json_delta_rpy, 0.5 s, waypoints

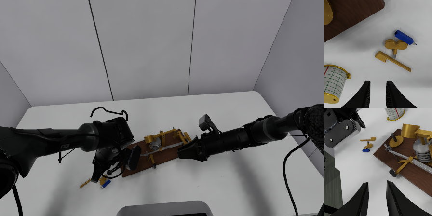R 295 -93 126, 8 90 -42, 81 -30 -50, 19. L 300 170 89, 20 43 -88, -96 28 -8, 17. Camera -36 -13 635, 73 -4 -69, -7 -100 -1

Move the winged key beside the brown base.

{"right": {"position": {"x": -0.3, "y": 0.0, "z": -0.1}, "rotation": {"roll": 0.0, "pitch": 0.1, "yaw": 0.0}, "grip": 0.18}, "left": {"position": {"x": -16.6, "y": 14.4, "z": -31.8}, "rotation": {"roll": 3.1, "pitch": 3.9, "yaw": 2.8}, "grip": 0.16}}
